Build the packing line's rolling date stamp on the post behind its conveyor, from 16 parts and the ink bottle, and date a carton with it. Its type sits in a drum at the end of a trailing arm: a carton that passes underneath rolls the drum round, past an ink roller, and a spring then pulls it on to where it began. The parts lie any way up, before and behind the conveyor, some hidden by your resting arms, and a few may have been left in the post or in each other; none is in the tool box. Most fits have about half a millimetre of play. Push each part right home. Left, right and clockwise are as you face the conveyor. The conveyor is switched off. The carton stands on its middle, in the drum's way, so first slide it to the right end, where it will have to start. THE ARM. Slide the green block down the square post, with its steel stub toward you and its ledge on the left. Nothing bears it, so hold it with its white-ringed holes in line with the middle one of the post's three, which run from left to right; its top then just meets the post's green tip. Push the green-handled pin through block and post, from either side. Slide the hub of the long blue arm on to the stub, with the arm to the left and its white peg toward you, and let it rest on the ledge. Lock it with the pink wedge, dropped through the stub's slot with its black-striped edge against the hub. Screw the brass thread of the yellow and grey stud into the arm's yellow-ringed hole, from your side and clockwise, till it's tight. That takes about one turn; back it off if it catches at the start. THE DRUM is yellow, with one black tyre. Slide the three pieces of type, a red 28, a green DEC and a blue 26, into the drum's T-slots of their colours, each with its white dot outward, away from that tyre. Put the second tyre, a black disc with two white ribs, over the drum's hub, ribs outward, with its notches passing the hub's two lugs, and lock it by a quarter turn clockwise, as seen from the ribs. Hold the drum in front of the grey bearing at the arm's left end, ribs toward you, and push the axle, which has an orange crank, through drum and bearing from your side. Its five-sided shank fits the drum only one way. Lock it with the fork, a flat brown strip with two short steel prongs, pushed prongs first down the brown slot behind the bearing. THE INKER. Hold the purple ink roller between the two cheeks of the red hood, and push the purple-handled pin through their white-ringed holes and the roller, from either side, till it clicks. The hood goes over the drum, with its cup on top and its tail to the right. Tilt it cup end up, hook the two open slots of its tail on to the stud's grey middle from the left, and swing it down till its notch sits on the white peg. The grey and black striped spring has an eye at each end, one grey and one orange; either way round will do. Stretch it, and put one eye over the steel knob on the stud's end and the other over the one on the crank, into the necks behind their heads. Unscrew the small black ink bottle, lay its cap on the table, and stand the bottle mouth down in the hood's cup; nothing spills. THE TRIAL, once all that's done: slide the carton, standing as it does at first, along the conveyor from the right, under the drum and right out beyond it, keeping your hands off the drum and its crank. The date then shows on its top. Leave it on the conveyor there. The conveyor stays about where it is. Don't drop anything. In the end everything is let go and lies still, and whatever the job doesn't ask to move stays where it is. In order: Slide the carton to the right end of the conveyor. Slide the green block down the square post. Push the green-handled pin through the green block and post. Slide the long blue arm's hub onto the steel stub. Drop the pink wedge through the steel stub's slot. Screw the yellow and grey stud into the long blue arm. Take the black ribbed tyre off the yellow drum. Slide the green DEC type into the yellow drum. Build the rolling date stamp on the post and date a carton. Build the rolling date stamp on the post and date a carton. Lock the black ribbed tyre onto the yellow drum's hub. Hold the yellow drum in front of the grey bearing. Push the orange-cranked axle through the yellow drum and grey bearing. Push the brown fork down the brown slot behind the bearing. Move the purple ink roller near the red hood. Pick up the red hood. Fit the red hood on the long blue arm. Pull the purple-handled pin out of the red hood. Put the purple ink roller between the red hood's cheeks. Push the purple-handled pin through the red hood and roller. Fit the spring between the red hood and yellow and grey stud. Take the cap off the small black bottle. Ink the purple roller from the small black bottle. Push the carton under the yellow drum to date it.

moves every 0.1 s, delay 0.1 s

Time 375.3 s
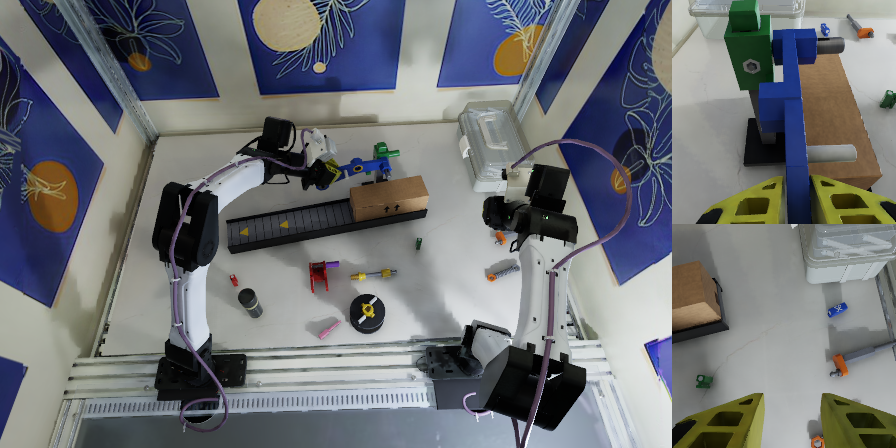C557 R583680375502574568600502495027 L496695414587546518520500402010

hold
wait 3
R486504504498492498493 L499501500500500500514
R472509509496484497493 L499501500500500500512
R461513511495477496495 L488496499500499500510
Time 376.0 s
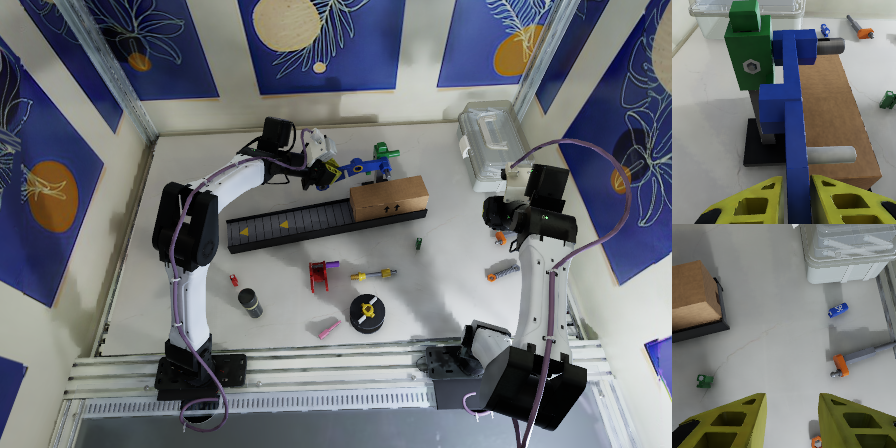C557 R581680375500574567600501498023 L497695414587545518520501402016

R458516511493474495500 L477493496
R460516509493475494500 L465487493
R460514507494475494500 L457479490
R471509505496481495500 L464475487
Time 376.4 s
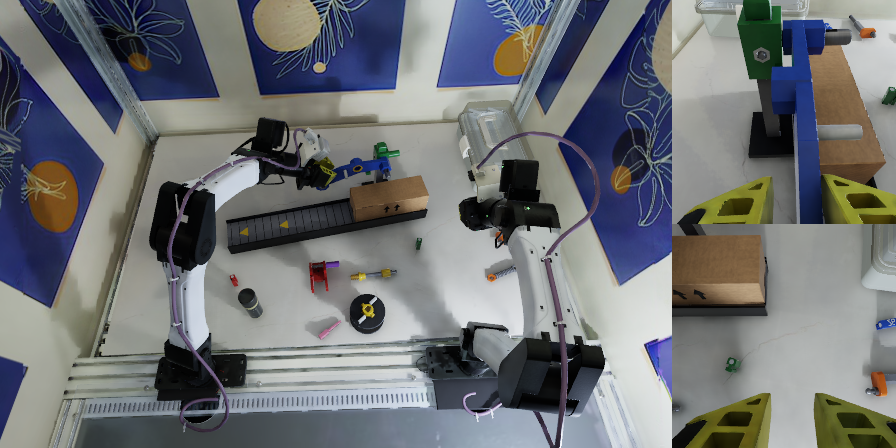C557 R568685378487578561597498523020 L491696415588545518521499402021

R470508503497480495500 L476476487
R466509503497478494500 L487481488502501502500
R458511501496474494500 L494488486500502502500
R456512499496473494500 L496491486499502502500
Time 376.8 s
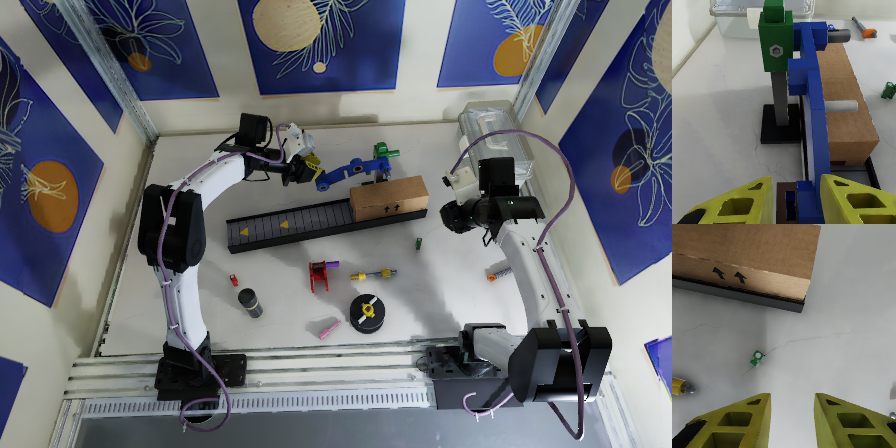C557 R558689378479581554590495543020 L484692416587544520522500402021

R456511497496473494500 L496490487
R456511495496473494500 L496490487
R456512492496472494500 L496490489
R457513489496472493500 L498493491
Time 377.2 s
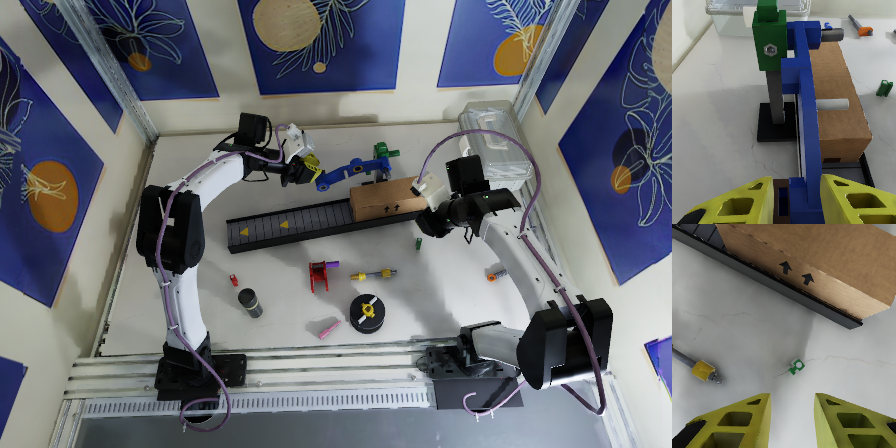C557 R544693376470585543575493566020 L484690414587545519521501402021

R458514485496472493500 L499499495
R458514483496472494500 L499504497
R460515480496473494500 L499506500
R461515479496473493500 L500504500
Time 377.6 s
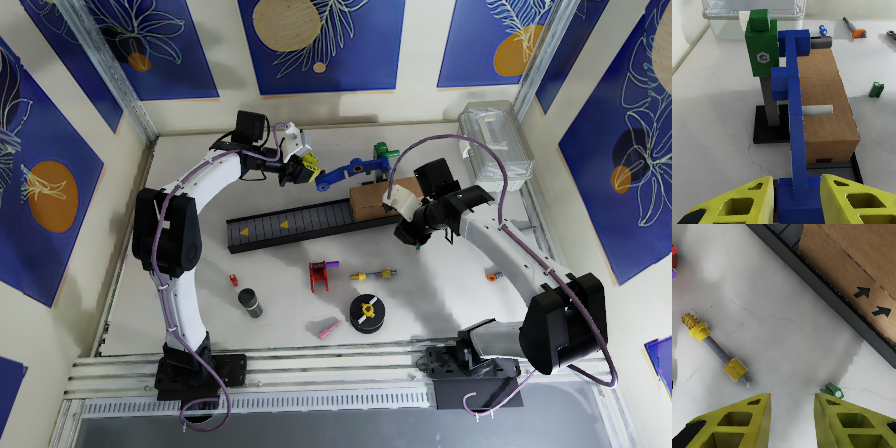C557 R530698371465588532554491584020 L483688412587545518520501402021

R473510484497480495500 L501502501
R474510483497480495500 L501502502
R473512480497479495500 L500502502
R477511482497482495500 L500502502
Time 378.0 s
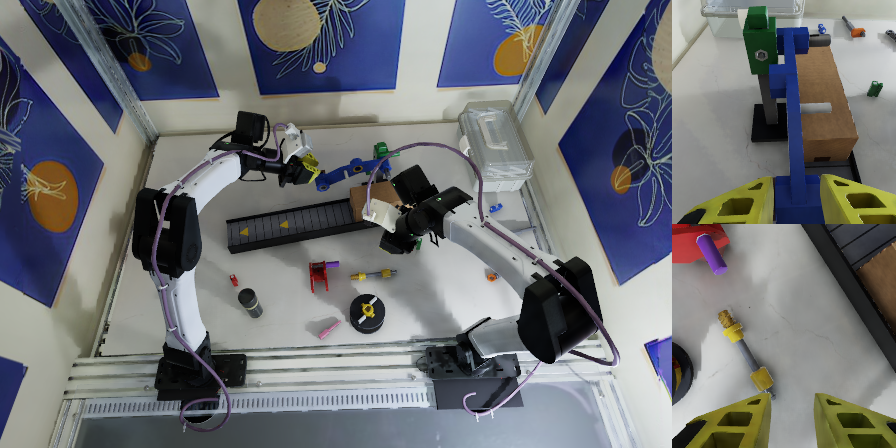C557 R521701366463590523534490593020 L483689412587546518520500402021

R476513478496480495500 L500502502
R475513476497479494500 L500502502
R479511480497482495500 L501502502
R478513476496480495500 L501502501
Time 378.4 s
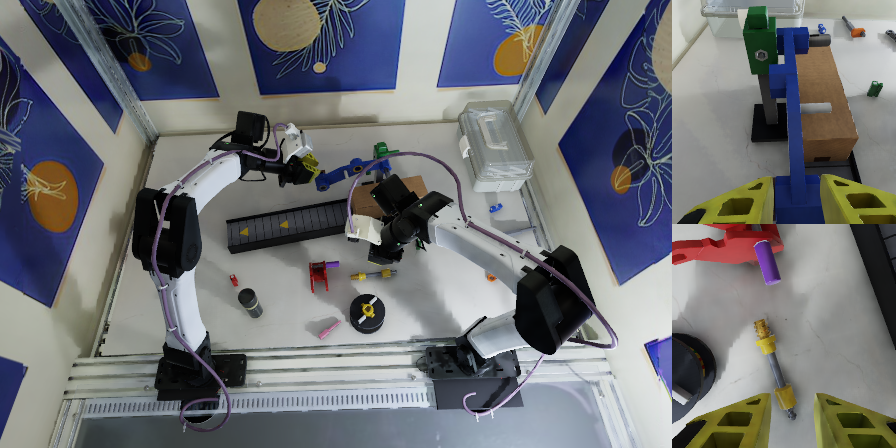C557 R513704359463592514515491598020 L483689412587546518520500402021

R478514474497479494500 L500502502
R481511477497482495500 L500502502
R480513473496480494500 L500502502
R481514472497479494500 L501502501
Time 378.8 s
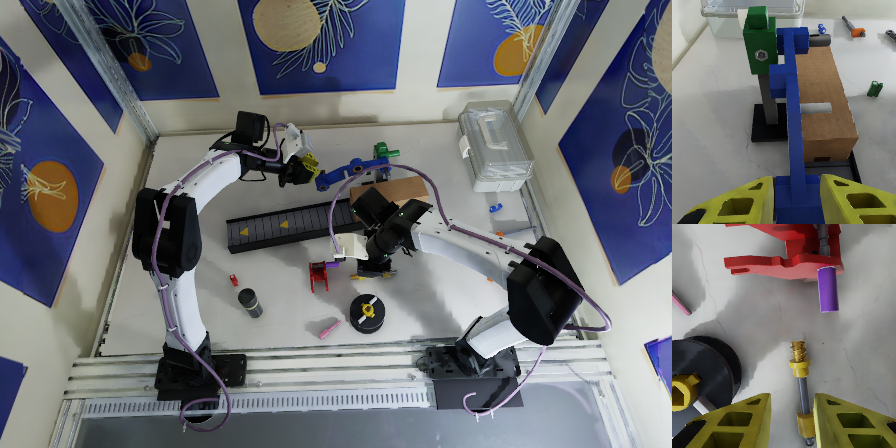C557 R507708353464593507497491600020 L483689412587546518520500402021

R484512475497482495500 L501502501
R485515469496480494500 L500502501
R485515468496479493500 L500502502
R488514472496482494500 L500501502
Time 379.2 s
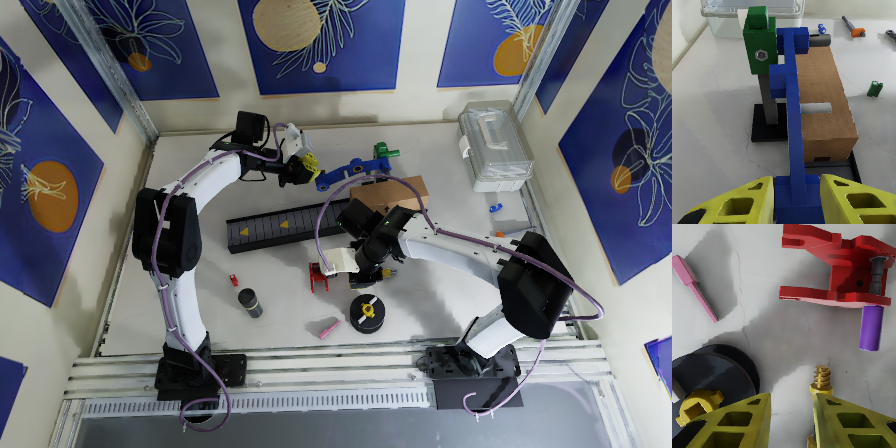C557 R501710345466594500479492598020 L483689412587546518520500402021

R489514471497481494500
R492512472497483494500
R491513470497482494500
R495512477496486494500
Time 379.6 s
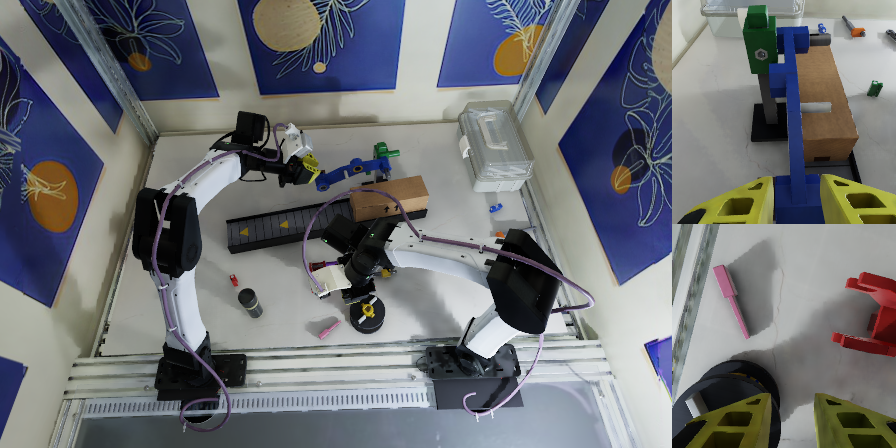C557 R497713337470595495462493592020 L483689412587546518520500402021

R497510482497488495500
R498508483497489495500
R498508481497489495500
R498509482497490495500
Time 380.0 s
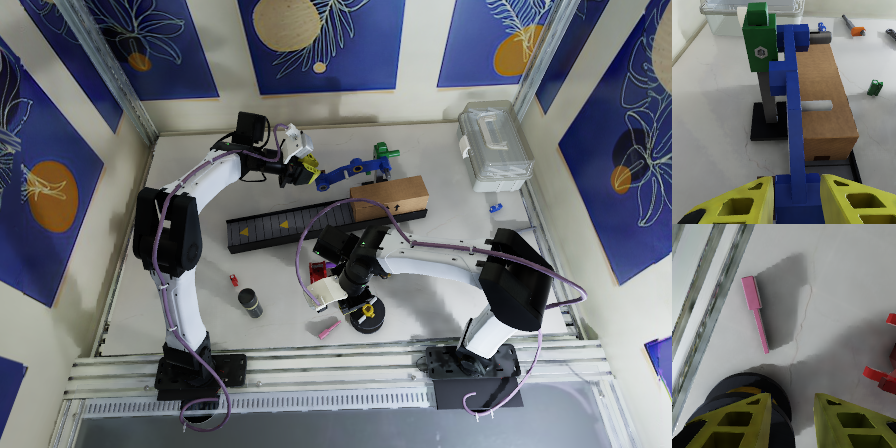C557 R495715333472596491453494588020 L483689412587546518520500402021

R500509484497491495500
R500508485497492495500
R500508485496492495500
R501508485496492494500
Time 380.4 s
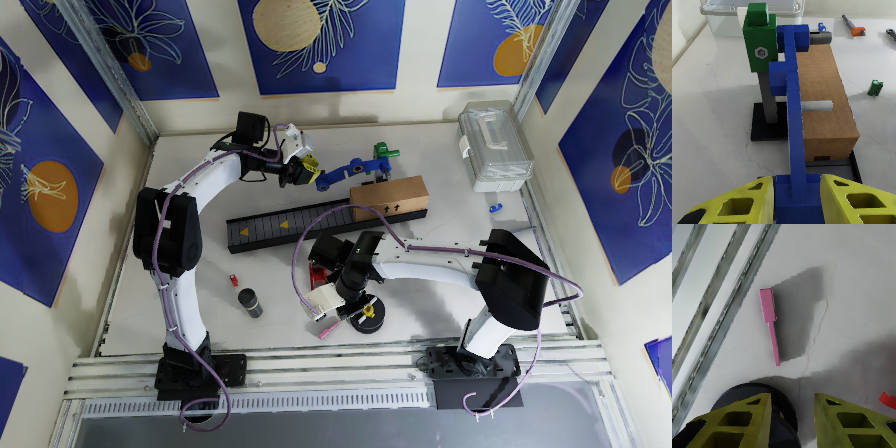C557 R493716330474596490447495585020 L483689412587546518520500402021

R501508487496493495500
R502506489497494495500
R504505490497496495500
R504505491497496495500
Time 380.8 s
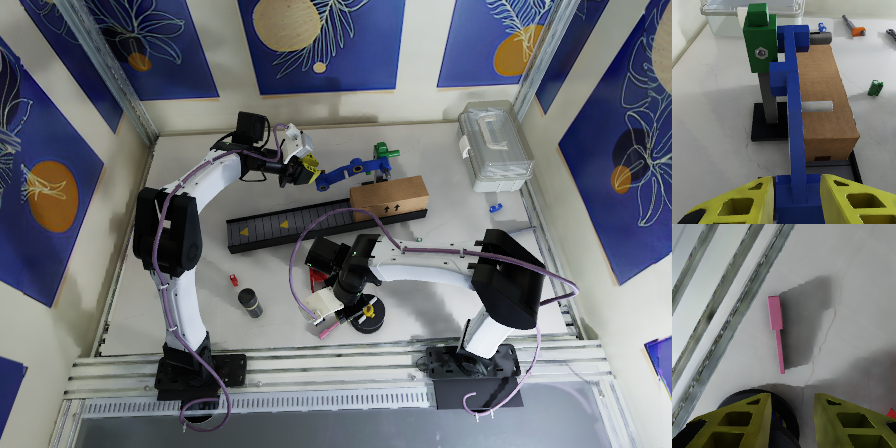C557 R493717328475596489444495583020 L483689412587546518520500402021

R504505492496497495500
R505505493496497495500
R505505493497497495500
R506503493497498496500
